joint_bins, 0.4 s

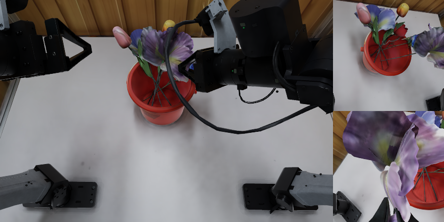R joints 54 70 84 -51 -2 30, 199 -27 347, 45 67 -60, 54 -73 -42, 7. L joints -37 66 111 -89 -1 -36, 173 182 418, 59 -43 -69, -16 -89 42, 98. Camera -81 6 719, 44 1 -90, 1 -100 0

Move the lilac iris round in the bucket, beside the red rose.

158 85 81 151 164 122 0 128 128 128 128 128 128 255
